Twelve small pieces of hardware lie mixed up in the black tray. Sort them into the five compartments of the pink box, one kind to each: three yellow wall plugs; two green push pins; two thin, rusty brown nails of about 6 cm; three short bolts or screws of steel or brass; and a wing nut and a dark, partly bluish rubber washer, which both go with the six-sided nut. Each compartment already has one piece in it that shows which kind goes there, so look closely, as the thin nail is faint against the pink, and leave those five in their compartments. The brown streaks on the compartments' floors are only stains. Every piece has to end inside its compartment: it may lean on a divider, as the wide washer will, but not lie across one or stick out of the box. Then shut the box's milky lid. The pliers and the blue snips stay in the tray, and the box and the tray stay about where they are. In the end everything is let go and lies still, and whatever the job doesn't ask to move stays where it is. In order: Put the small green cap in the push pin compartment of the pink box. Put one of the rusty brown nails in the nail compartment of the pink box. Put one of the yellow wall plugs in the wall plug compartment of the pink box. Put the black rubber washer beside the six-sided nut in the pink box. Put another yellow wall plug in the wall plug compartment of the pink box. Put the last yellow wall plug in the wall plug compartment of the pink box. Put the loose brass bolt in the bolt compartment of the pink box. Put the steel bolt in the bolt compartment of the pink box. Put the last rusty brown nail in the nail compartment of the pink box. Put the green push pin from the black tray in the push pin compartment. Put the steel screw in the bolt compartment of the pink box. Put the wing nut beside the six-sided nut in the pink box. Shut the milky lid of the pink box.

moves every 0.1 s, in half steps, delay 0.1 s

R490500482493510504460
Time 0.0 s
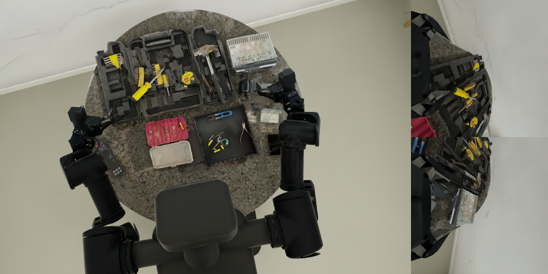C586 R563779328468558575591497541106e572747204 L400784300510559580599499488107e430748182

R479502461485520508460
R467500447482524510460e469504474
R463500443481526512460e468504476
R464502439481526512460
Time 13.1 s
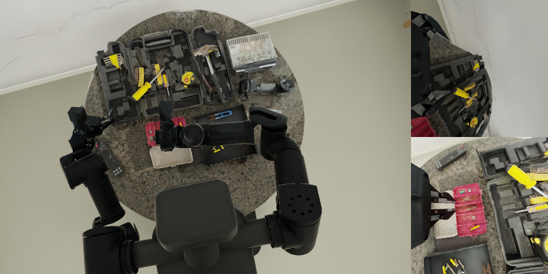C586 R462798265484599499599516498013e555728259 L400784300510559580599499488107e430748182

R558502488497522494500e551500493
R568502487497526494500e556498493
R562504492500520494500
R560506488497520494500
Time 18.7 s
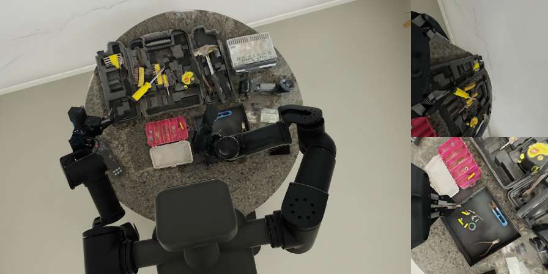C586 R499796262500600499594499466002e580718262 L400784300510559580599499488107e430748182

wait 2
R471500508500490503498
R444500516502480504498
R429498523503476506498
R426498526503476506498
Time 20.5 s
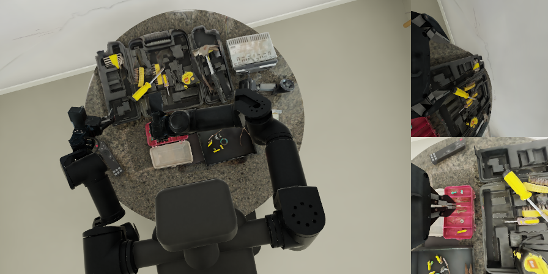C586 R457801273490600498598510515002e542714269 L400784300510559580599499488107e430748182

R487516502
R490514502500496500498
R490514499
R492512500e488514486
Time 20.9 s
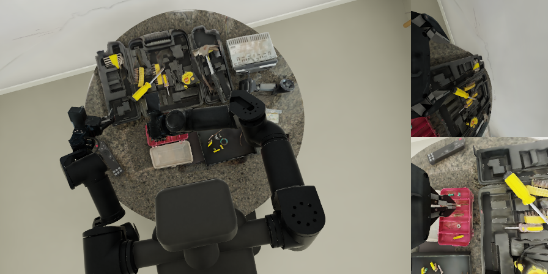C586 R454804274489599498598511517002e538715268 L400784300510559580599499488107e430748182

R493514502e488516486
R493512496
R496504499
R499500499
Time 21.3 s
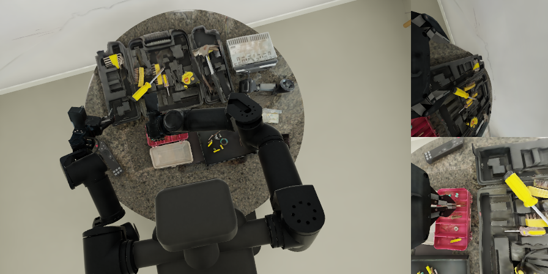C586 R453806274490599498598511517002e536717266 L400784300510559580599499488107e430748182

hold
hold
R500500500500498500514
R500500500500498500507
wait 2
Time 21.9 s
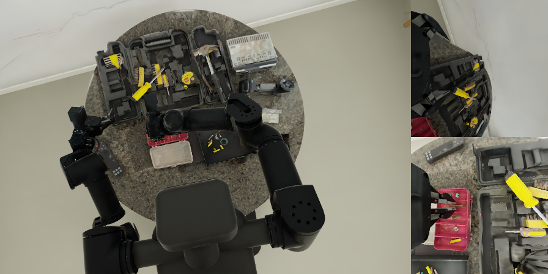C586 R453806274490599498598511518009e536717266 L400784300510559580599499488107e430748182

R517482499500504500500
R535464500500508500500
R557466504500522497500
R569476505498534496500e586526493
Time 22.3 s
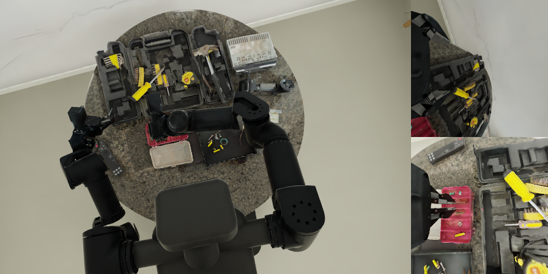C586 R457802274490599499599510513008e542717267 L400784300510559580599499488107e430748182

R547492497497522500500e556522490
R546500491496522499500
R561496497497532497500
R548500496499522499500
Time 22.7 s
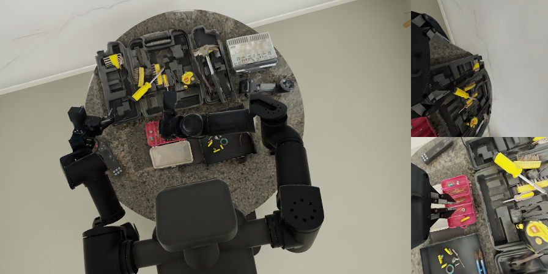C586 R470799275492600500599508489008e556720266 L400784300510559580599499488107e430748182

R551502496497522497500
R562500498497532497500
R549502497497522497500
R549506494497522497500
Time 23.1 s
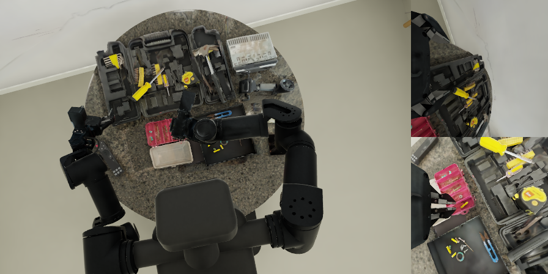C586 R479799275493600501596507474008e565722264 L400784300510559580599499488107e430748182

R561504500500532497500e548496490
R549506497498522496500e534490499
R549506494497520497500
R561504502499532499500
